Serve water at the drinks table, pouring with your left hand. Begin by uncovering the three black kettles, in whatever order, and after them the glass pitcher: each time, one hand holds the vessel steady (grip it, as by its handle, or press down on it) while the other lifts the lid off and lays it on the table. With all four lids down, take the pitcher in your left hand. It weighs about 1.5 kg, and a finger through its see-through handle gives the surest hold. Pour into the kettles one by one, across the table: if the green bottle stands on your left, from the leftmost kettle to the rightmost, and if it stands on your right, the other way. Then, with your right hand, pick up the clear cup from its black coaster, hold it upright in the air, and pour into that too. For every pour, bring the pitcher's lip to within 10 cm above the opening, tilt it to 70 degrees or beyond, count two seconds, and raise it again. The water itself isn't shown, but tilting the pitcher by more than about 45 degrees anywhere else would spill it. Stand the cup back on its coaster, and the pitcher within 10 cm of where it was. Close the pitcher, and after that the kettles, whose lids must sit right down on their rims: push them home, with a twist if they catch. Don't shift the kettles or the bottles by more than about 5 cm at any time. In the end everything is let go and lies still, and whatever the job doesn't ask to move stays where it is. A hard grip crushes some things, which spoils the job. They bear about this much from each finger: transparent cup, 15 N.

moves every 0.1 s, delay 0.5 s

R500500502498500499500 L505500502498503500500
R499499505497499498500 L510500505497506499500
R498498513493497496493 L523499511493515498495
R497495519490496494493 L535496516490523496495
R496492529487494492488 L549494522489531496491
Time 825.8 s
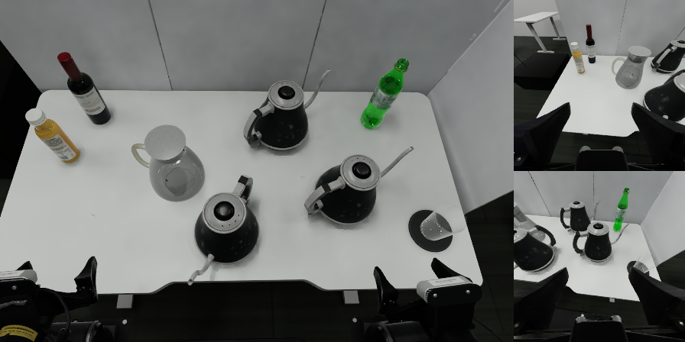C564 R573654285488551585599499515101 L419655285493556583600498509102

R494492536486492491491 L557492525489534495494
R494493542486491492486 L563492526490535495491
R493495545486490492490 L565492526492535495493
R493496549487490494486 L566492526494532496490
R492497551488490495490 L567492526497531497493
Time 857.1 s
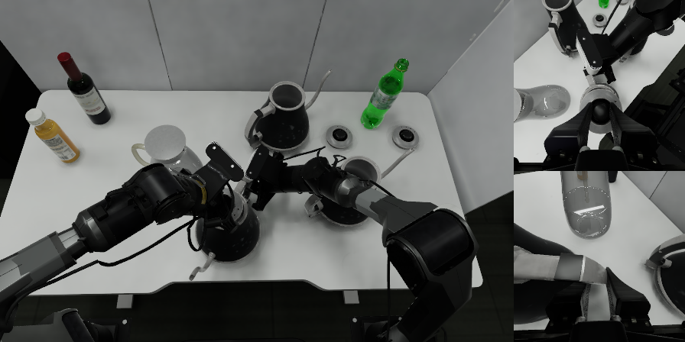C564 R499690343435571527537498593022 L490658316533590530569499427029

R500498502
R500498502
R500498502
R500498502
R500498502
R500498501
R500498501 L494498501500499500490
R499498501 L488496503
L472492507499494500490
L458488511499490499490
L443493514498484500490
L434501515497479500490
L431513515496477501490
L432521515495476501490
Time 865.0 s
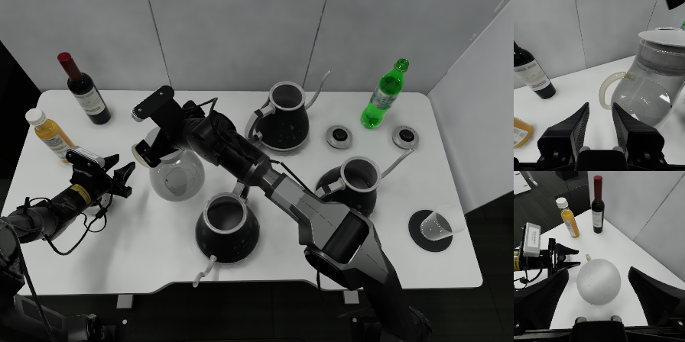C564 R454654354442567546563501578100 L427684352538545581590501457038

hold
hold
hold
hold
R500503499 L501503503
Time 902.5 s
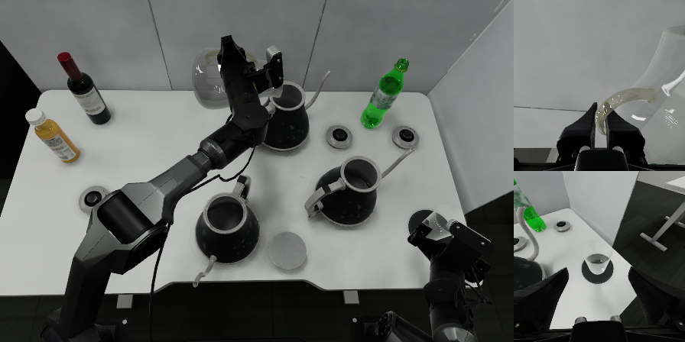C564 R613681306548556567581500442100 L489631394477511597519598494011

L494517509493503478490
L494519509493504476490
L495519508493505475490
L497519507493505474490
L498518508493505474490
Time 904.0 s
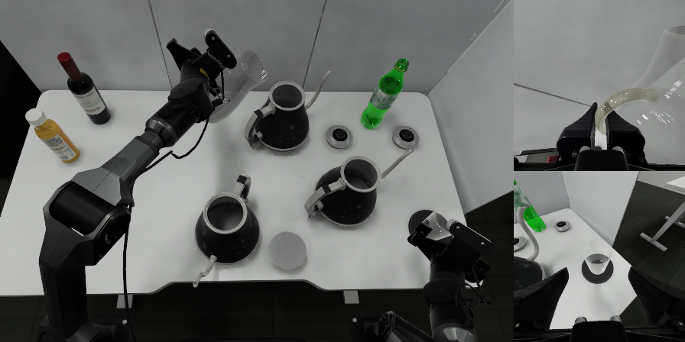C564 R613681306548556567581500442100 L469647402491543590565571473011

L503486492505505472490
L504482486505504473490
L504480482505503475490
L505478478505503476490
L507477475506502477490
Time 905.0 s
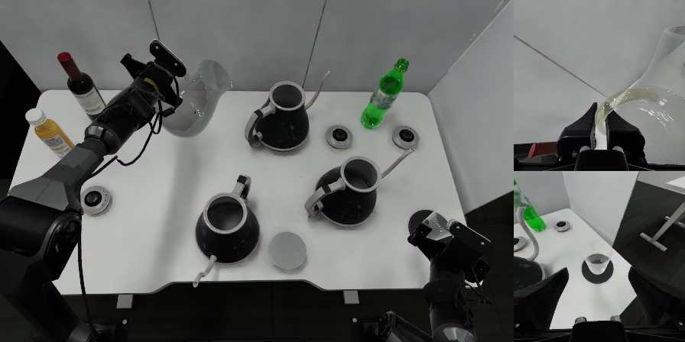C564 R613681306548556567581500442100 L449652394502551586574557465011

L509492469501500480490
L509495468501500480490
L508499468500499480490
L508502467499498481490
L508505467498498482490
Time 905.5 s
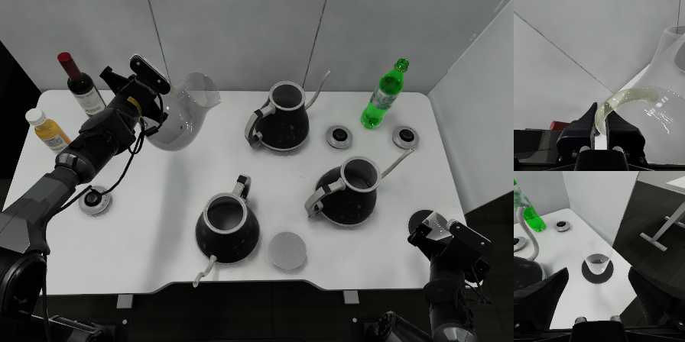C564 R613681306548556567581500442100 L444646380501547588572561467011

L507508467498498482490
L505511467497498483490
L504514467497497483490
L504515467496497484490
L505518468496497484490
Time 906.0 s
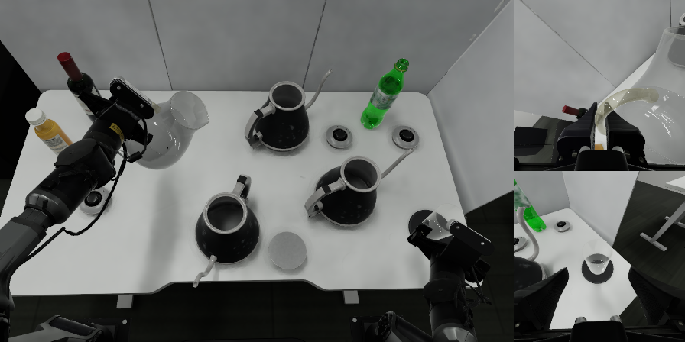C564 R613681306548556567581500442100 L440642366500544590572563470011

L506519469496498484490
L508522469496499483490
L509523470495500484490
L511523474494501483490
L513523477494501482490
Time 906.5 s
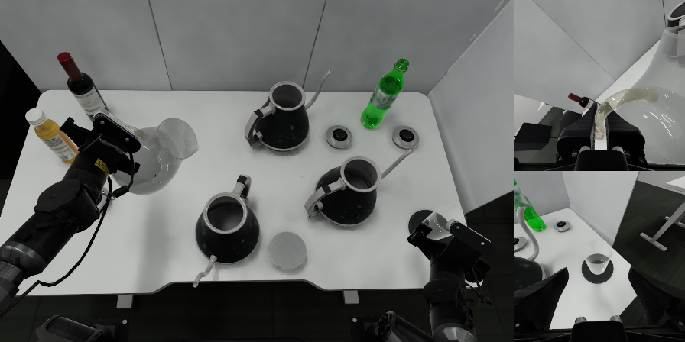C564 R613681306548556567581500442100 L435642348497542591571565472011

L514522482494501481490
L516521486494501480490
L517518492493500480490
L518515496493500480490
L518513500493500481490
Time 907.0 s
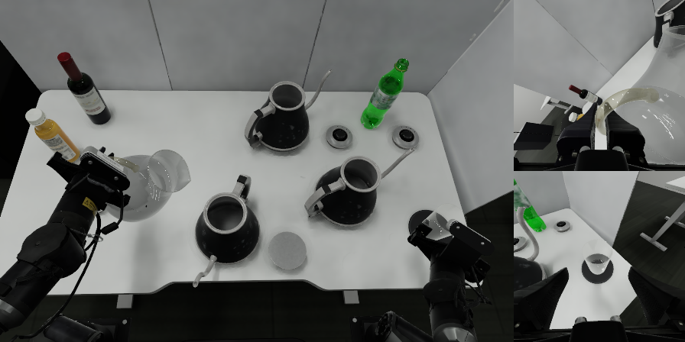C564 R613681306548556567581500442100 L432645334498540592570566473011

L517513502493499482490
L517513503493499483490
L517513503493499483490
L517513503493500483490
L516513504493500483490
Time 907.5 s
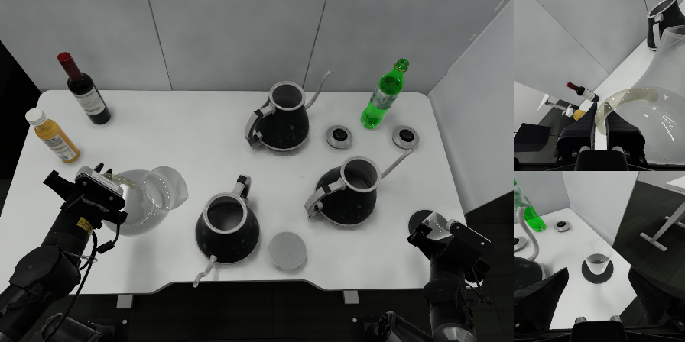C564 R613681306548556567581500442100 L432648328500540592571565472011

L515511503494500484490
L513507502496500487490
L508502502498499490490
L503500501499499494490
L502499501500500497490
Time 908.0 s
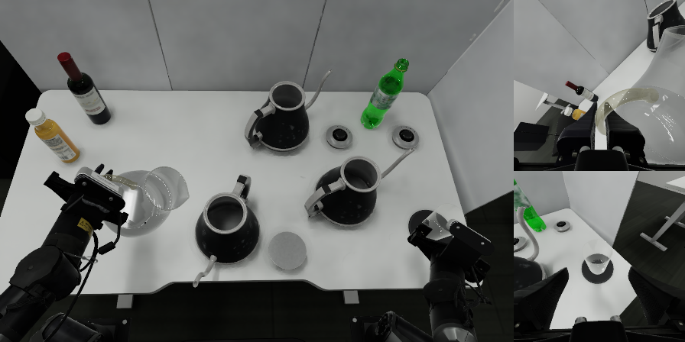C564 R613681306548556567581500442100 L432649328501541591573562471011

hold
hold
hold
hold
hold
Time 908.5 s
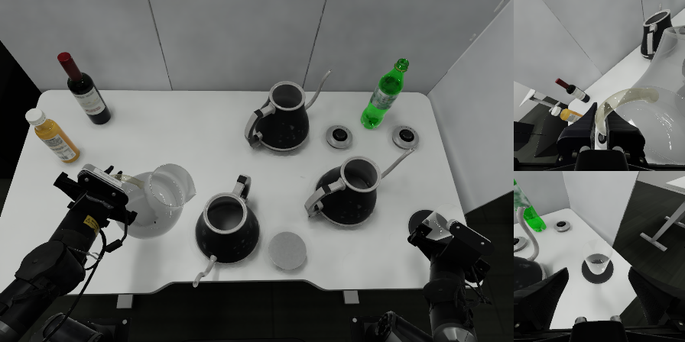C564 R613681306548556567581500442100 L436651329506545589579553469011

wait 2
L502499500
L503499500500500502490
L504498501500501503490
L504497501500501505490
L506495502500501507490
L508493503501502510490
L510491505502504512490
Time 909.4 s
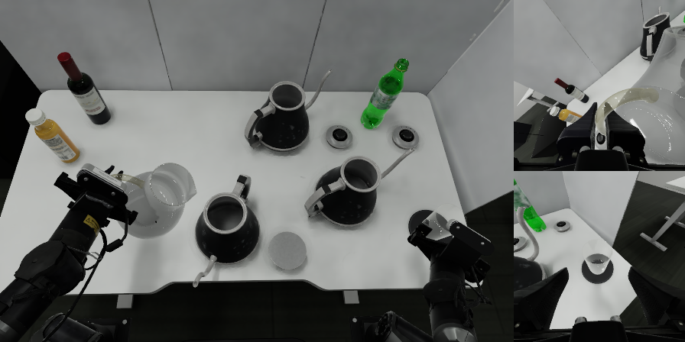C564 R613681306548556567581500442100 L436651329506545589580551469011

L511490506503505513490
L512488509503506516490
L513487511504507517490
L514485512505508520490
L514484512506509521490
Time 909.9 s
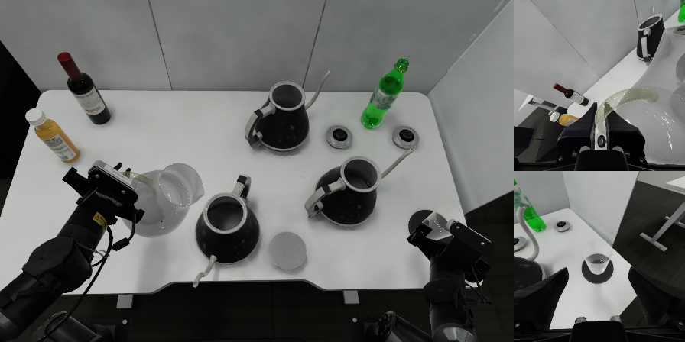C564 R613681306548556567581500442100 L440649330508545589576555466011

L513482511508509523490
L512481510509509524490
L511480509510509525490
L510480509510509525490
L509479508511508525490
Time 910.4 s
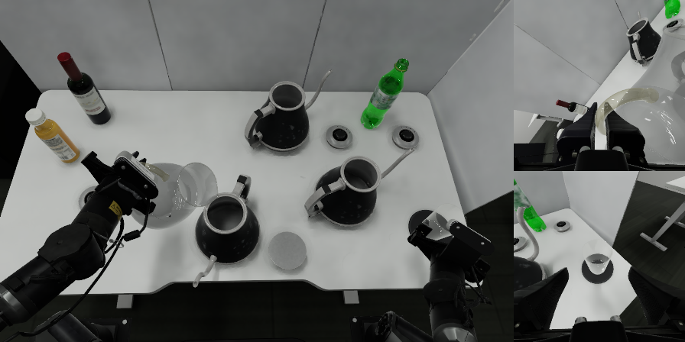C564 R613681306548556567581500442100 L449645334512543589562567460011

L509479507512508526490
L509478505514508526490
L508478505515507526490
L506479504515506526490
L505480503514506525490
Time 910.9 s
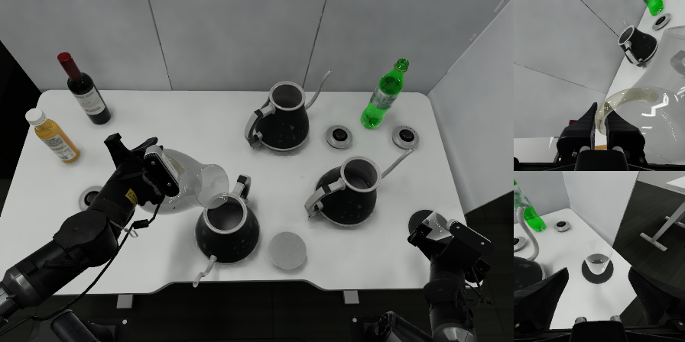C564 R613681306548556567581500442100 L458638338517538591540581458011

L502482502513504523490
L500484502512503521490
L497486502511502519490
L495488502511501518490
L492489502510499516490
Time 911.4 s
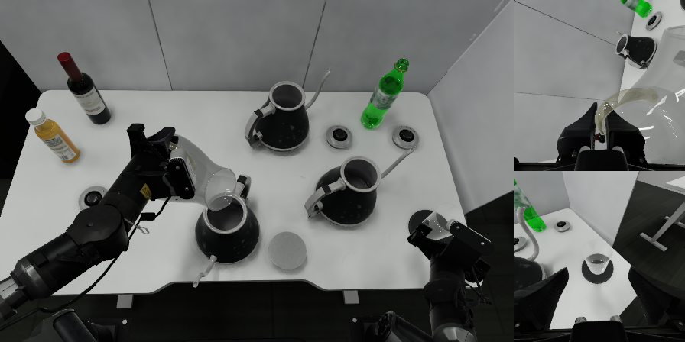C564 R613681306548556567581500442100 L466633339524532592520591464011

L491490502509499515490
L490491502508498514490
L489491502508498514490
L488491502508498514490
L488491502508497514490
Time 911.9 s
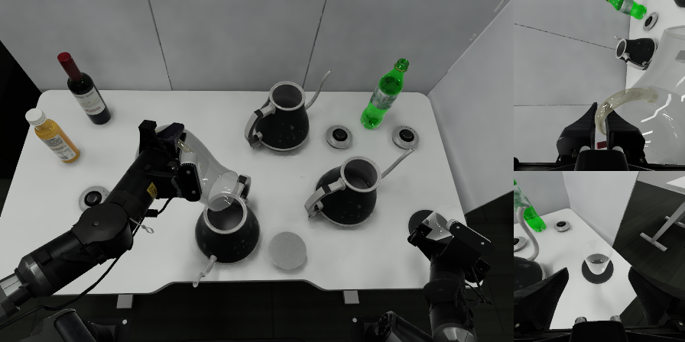C564 R613681306548556567581500442100 L470630339528528592508595469011

L488492502508497512490
L488493502506497510490
L490495502504497507490
L493498501502498505490
L496499501
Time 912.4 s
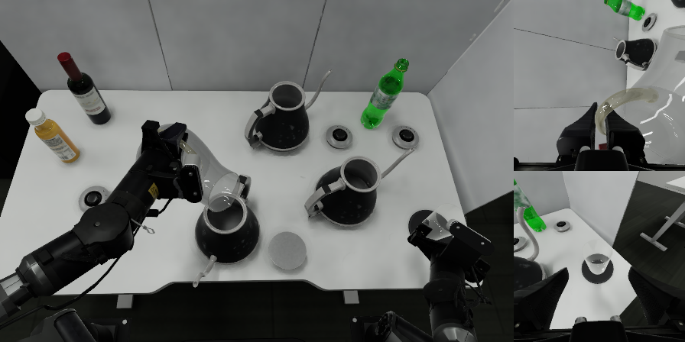C564 R613681306548556567581500442100 L471630339529527592505595470011

hold
hold
hold
hold
hold
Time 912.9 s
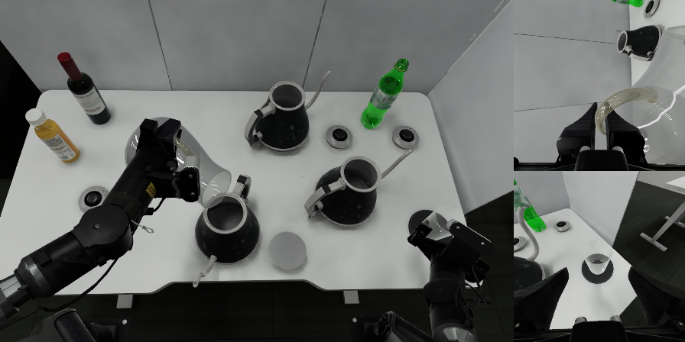C564 R613681306548556567581500442100 L468628340524525594497597475011

hold
hold
hold
hold
hold
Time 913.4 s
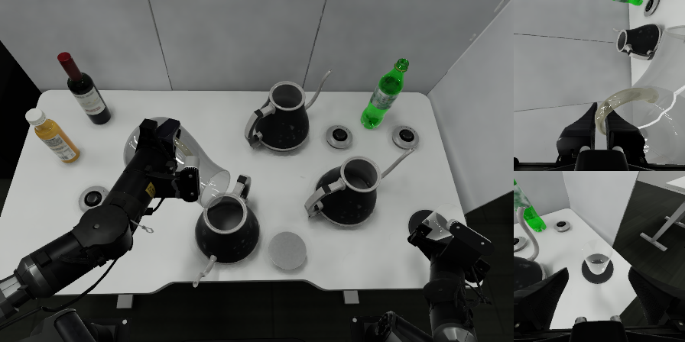C564 R613681306548556567581500442100 L468628340524525594496597475011

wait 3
L499501499500500499490
L497502499499499498490
L494504499498497496490
L492507499497496495490
R501502501 L487511499495493492490
R502504502 L483515498493491491490
R503508506 L480518496491489488490
R504512509 L478520495490488486490
R505519512 L478522494490487484490
R505524513 L478523493490487483490
R508524517501499500496 L479523491491487482490
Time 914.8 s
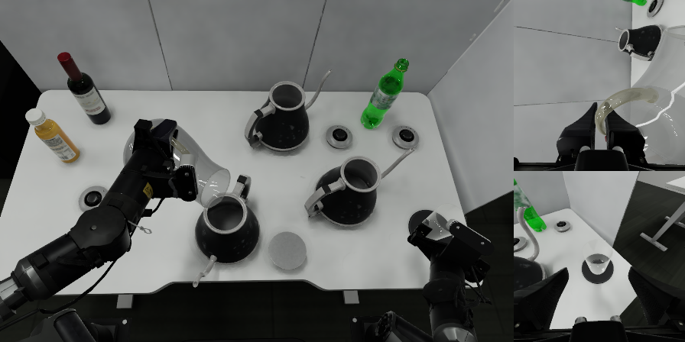C564 R613681307548556567581500442100 L466628339522525594503596473011

R512523521 L480523490491488481490
R514521522501499500495 L482524489492488480490
R516517524502500499495 L483524489492488479490
R514511520502500499495 L484525488492488479490
R511508515502500499495 L484524487493488478490
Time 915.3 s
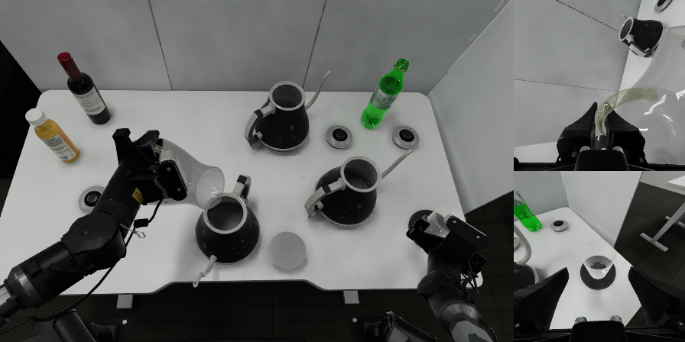C564 R615687311549556567581500441100 L458634337511533594524591465011

R506504508502500500495 L483524485493488477490
R503501504502500500495 L482524485494487476490
R501500502501500500495 L481524484495487476490
R501500501501500500495 L480524483495486476490
R501500501501500500495 L480523483496487476490
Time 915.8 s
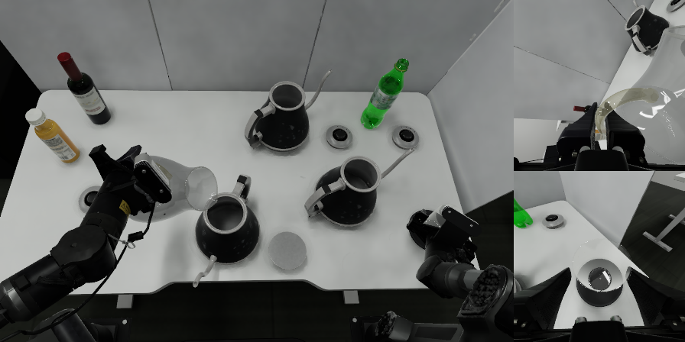C564 R620696319548557567582499442091 L449640333504539592547581464011

R501500501501500500495 L481523483496487476490
R501500501500500500495 L484521486497488478490
R501500500500500500495 L488518488497489479490
R500500500500500500495 L491511495498489482490
R500501500500500500495 L493506501498490485490
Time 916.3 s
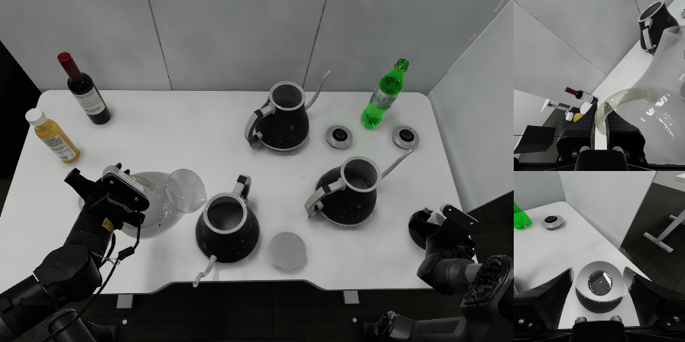C564 R621697321548557567582500442082 L440646326498542591568567470011

R499501500500500500495 L499498510499491489490
R499500500500500500495 L504491517499493493490
R499500500500500500495 L512485525500496494490
L516483529500497495490
R500500499500500500495 L522484532500499493490
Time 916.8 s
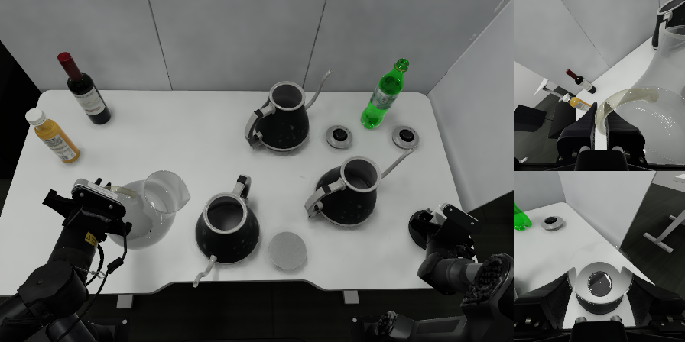C564 R621697321548556567581500442073 L431650321491544589580556480011

R500500499500500500495 L526485534500500491490
R500500499500500500508 L529486534500502490490
L532487535500504489490
L535488535500506489490
L537488534500507489490
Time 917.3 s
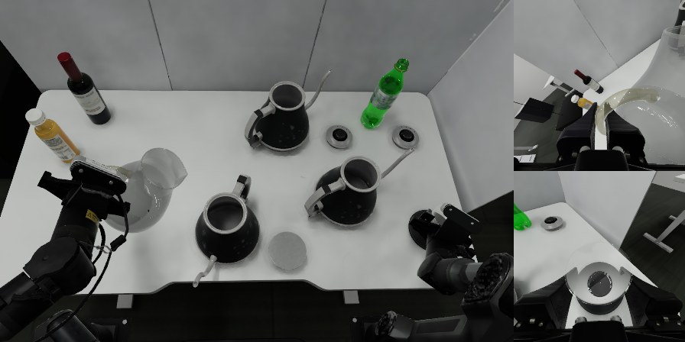C564 R621697321548556567581500442068 L430643329482544588579560486011

R499498500 L540489533501508489490
R500495500 L543489533501510488490
R500488500 L546490531501512488490
R500483499 L549490529501513487490
R500479500 L549490525501513486490
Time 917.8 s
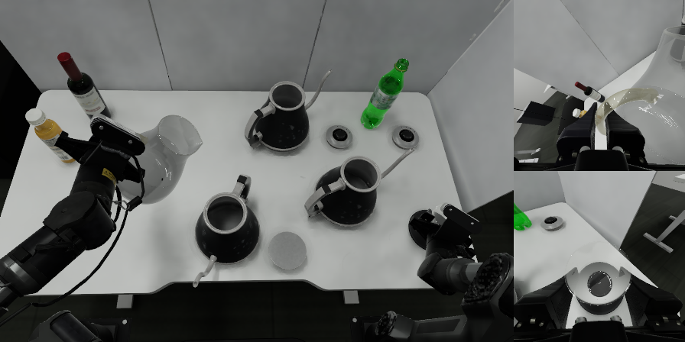C564 R621697321548556567581500442067 L436636341483544588578561485011

R501478501 L547491522501513485490
R501482501 L543492517501512484490
R502486501 L539492513501510484490
R501492501 L532492509502508484490
R501495501 L528492507502506483490
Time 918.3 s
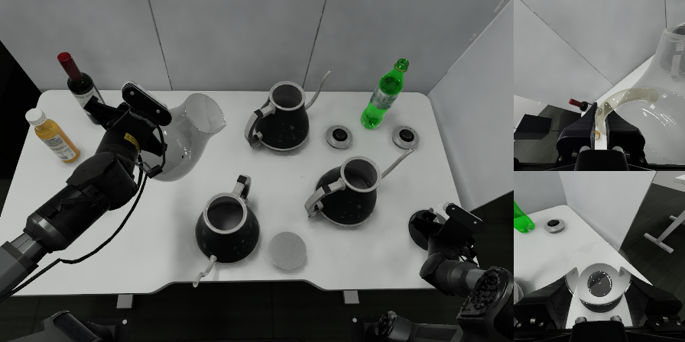C564 R621693321547556568582501442067 L449631354492546589574562474011

R501496501 L524491504503505483490
R502496502 L522491503503505483490
R502496502 L521491502503504483490
R501496502 L521491502503504483490
R501497501 L520491502503504483490
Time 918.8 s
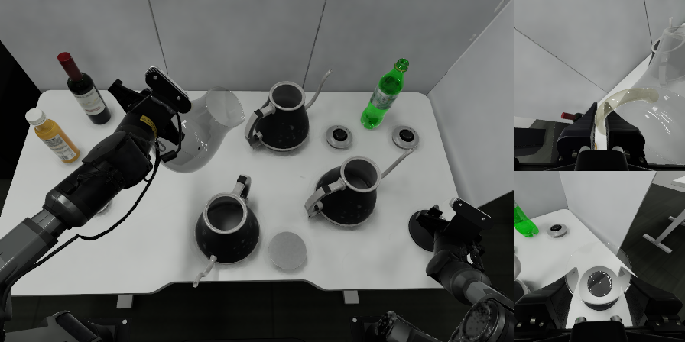C564 R621688321548557567581501442067 L458631360501548588571561466011

L519491502503504483490
L519491502503504484490
L516491501503503487490
L513493501503503490490
L509494500502502494490
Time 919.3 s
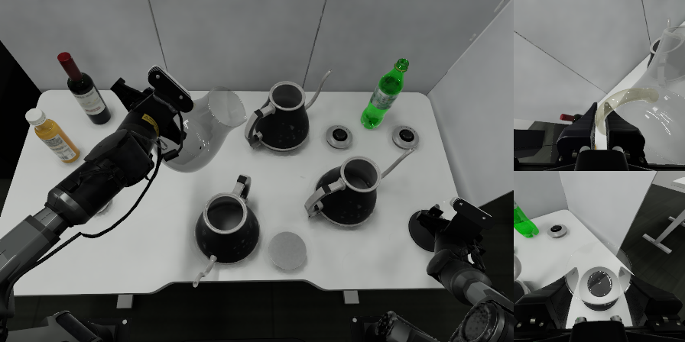C564 R621688321548556567582500442067 L459631360501548587571561465011

L506496500501502497490
L502498499
hold
hold
hold
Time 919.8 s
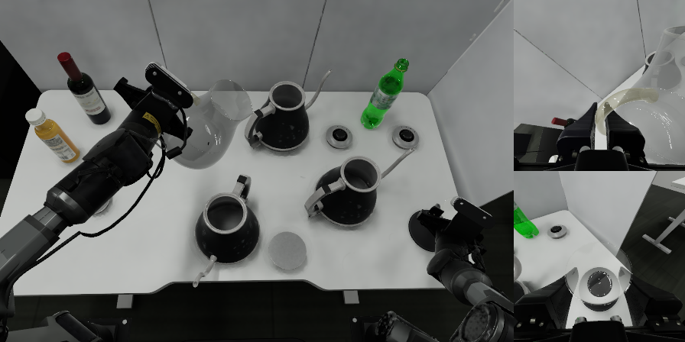C564 R621687321548556567581500442067 L462630361509546588577552465011

hold
hold
hold
hold
R498497503
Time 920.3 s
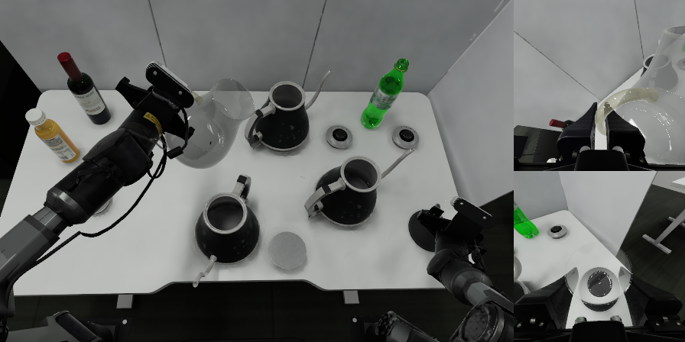C564 R621687321548556567581500442067 L463629361510546588578552464011

R496495506500498501500
R491487513499494501500
R486481518499491501500
R477470524499487501500
R471464527499484501500
R466458526498482500500
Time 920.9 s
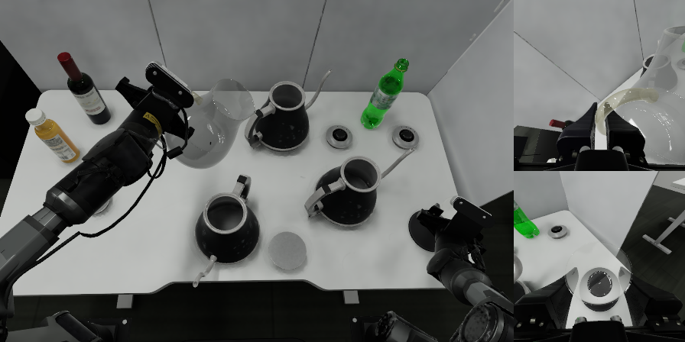C564 R621687321548556568582500442067 L463629361511546588578552464011

R463456524498482500500
R459455521498481500500
R457455519499481500500
R454457517500480499500
R451459517500480500500
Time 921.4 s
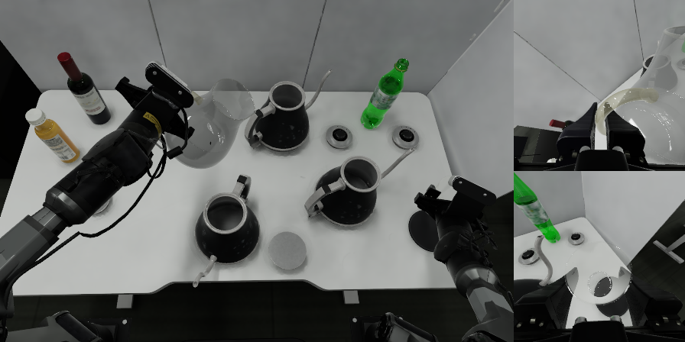C564 R614675331536556574589502455067 L463629361511546588578552464011

R446466515500478500500
R442471514500477500500
R437481512499475500500
R435488511498474500500
R433499509498473500500
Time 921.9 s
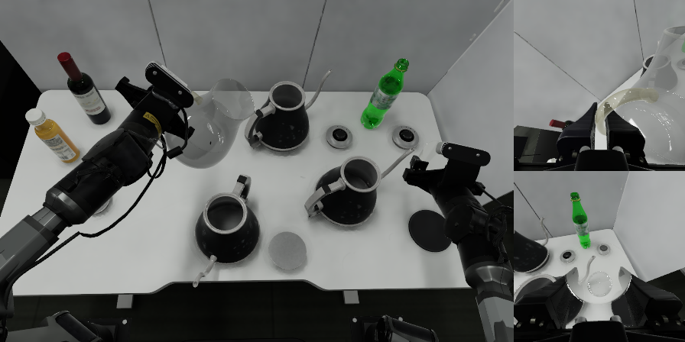C564 R597655341515556581598501481067 L463629361511546588578552464011

R432504507498473500500
R432509505498474500500
R432511504498474500500
R433517502498475500500
R434520500499477500500
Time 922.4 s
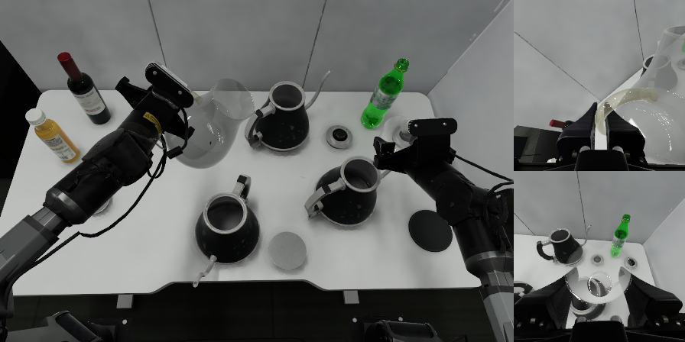C564 R572644347486555582599500516067 L463629361511546588578551464011

R436524499499479500500
R438524499500481500500
R448521500501485500500
R456518499502488500500
R469513500502493500500
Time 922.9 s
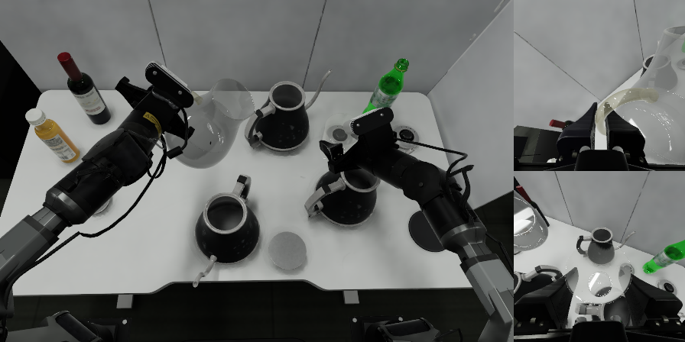C564 R543647348457557570586501552067 L463629361511546588578551464011

R479510501501496500500
R489506502
R495504503
R499502503
R499503502
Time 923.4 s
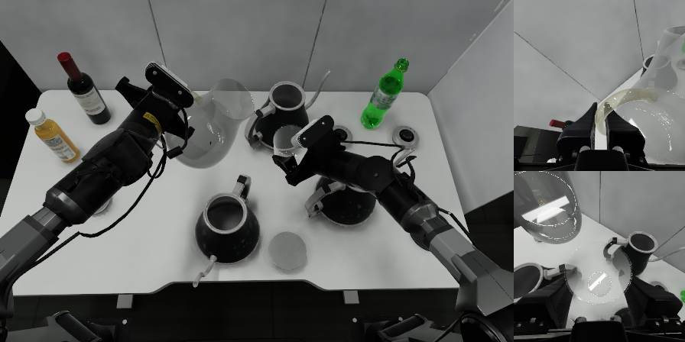C564 R521656347442557558571501571067 L463629361511546588578551464011

R499503502
R500503502
R500502501
hold
hold
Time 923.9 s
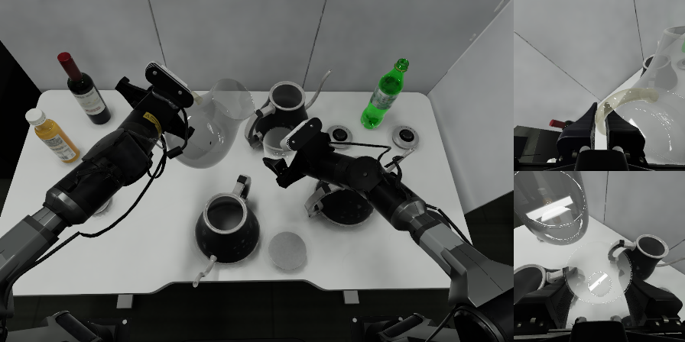C564 R516658347439556556568500574067 L463629361511546588578551464011

hold
L502499502
L504499503501501501490
L506498505501503503490
L508499506501504504490
L512499509501506507490
L515498512501507508490
L520496513502509511490
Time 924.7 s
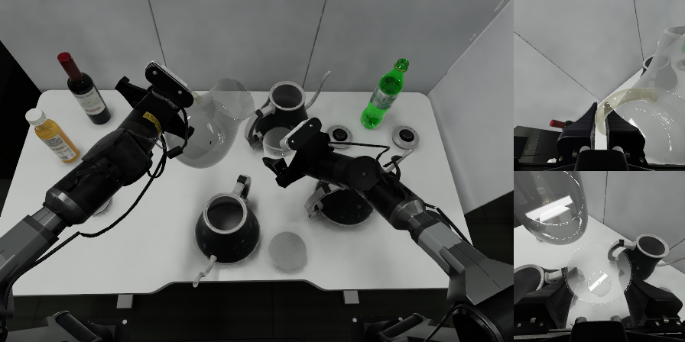C564 R516658347440557556568500573067 L463628361511545589578552464011

L523493514503510512490
L526490511505511515490
L527488509505511516490
L526488507506510517490
L523488506506509518490
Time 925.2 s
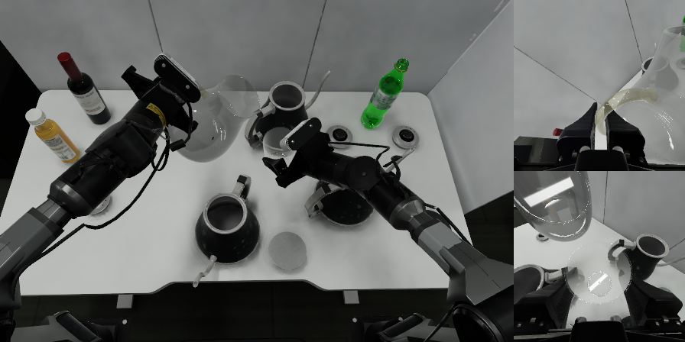C564 R516658347440557556568500573067 L467626364514544589572558461011

L520489506507509519490
L518488506508509521490
L517488506509509521490
L517487505509509522490
L518486503510510522490
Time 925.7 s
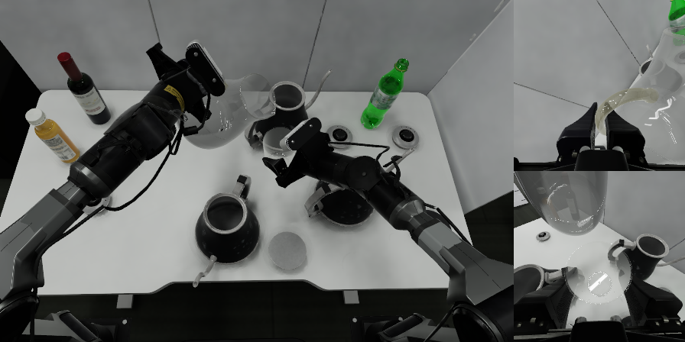C564 R516658347440557556568500573067 L476620369519540590557570457011

L518485502511510522490
L519485501512510522490
L520485500513510522490
L520486499513510521490
L519486499513510521490
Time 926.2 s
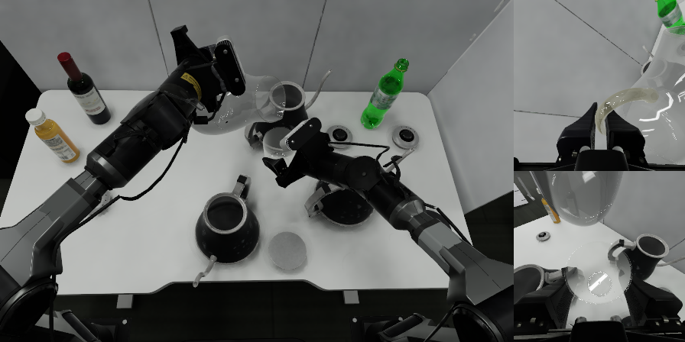C564 R516658347440557556568500573067 L485614371523535591534584459011

L516488499512509519490
L513489498512508518490
L510491498510506516490
L509493499509505515490
L506494499508504514490
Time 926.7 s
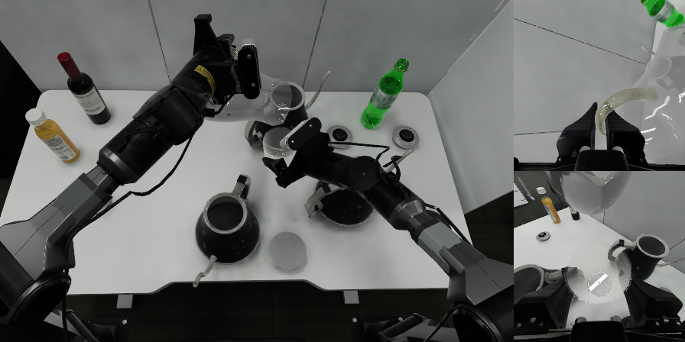C564 R516658347440557556568500573067 L492608372528529591515593466011

L504496499507504513490
L502497500507503512490
L502497500507503511490
L502497500507503511490
L502497500507503511490
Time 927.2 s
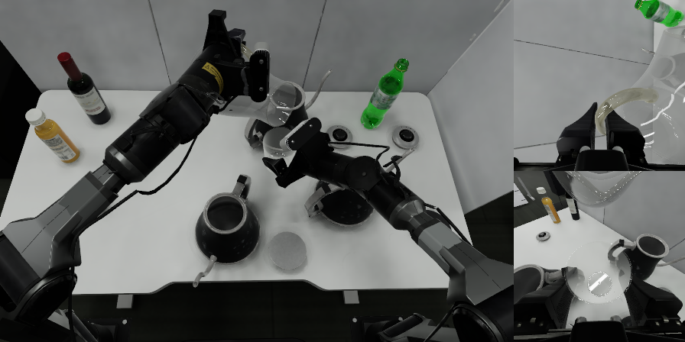C564 R516658347440557556568500573067 L496606371532526591506596471011

L501498500505502510490
L501500499504502509490
L500501499502501506490
L500501499501500504490
hold
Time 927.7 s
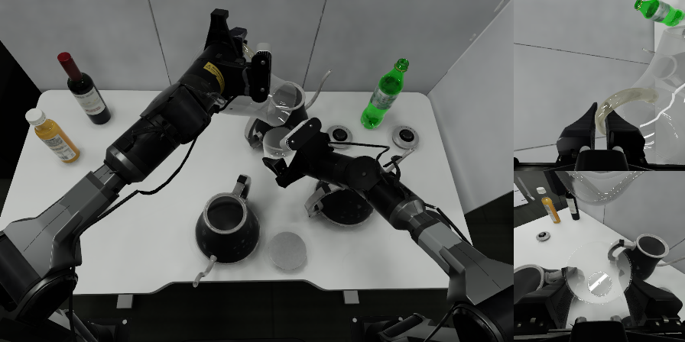C564 R516658347440557556568500573067 L497605371532525591504596473011

hold
hold
hold
L498500501
L498500501
